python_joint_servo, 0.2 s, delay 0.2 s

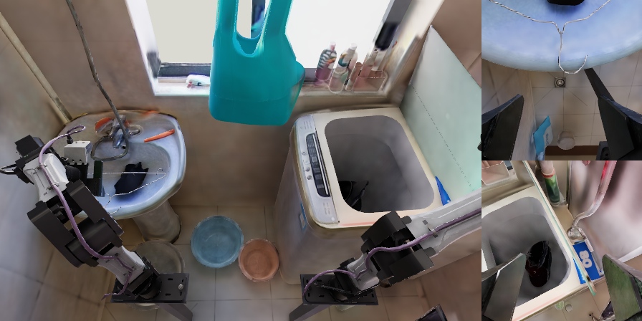R joints -69 81 107 -52 -43 -18, 221 -553 1206, 87 -38 -32, -40 -92 0, 87. L joints 46 91 70 -52 18 42, 245 481 900, 42 0 -91, 1 -100 0, 86. Camera -160 24 1664, 57 -1 -82, 1 -100 1
right.servo_j([-1.211, 1.416, 1.867, -0.905, -0.752, -0.320])
right.gripper.move(0.087)
left.servo_j([0.799, 1.582, 1.226, -0.905, 0.306, 0.742])
left.gripper.move(0.086)

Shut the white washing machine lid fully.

right.servo_j([-1.078, 1.325, 1.733, -0.901, -0.637, -0.301])
left.gripper.move(0.087)
